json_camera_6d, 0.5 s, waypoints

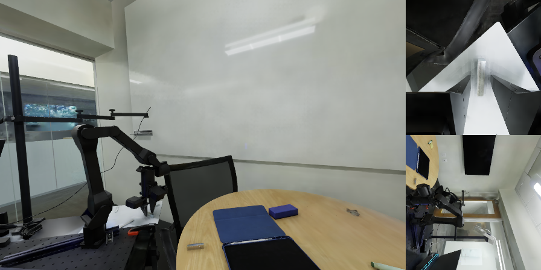R -239 342 717, 1 100 5, -52 5 -85, 29. Camera 436, -4 -100 -7
{"arm": {"position": [-0.239, 0.342, 0.717], "rotation": [0.855, 0.015, -0.518, -0.518, 0.051, -0.854], "gripper": 0.029}}

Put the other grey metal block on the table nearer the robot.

{"arm": {"position": [-0.239, 0.343, 0.717], "rotation": [0.856, 0.018, -0.517, -0.517, 0.050, -0.855], "gripper": 0.000}}
